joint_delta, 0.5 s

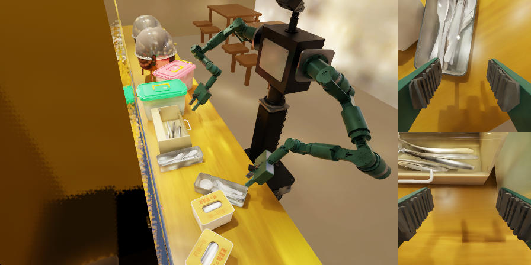R joints -47 60 17 -112 12 94 87, 438 -257 142, 61 -2 -79, -1 -100 1, 71. L joints 51 17 3 -125 -10 47 -68, 346 441 109, 44 -19 -88, -52 -85 -7, 52. Camera 802 1058 1012, -23 -74 -63, -95 30 0

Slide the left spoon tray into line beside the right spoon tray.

R500500500500500500500501 L530408510533531361537499
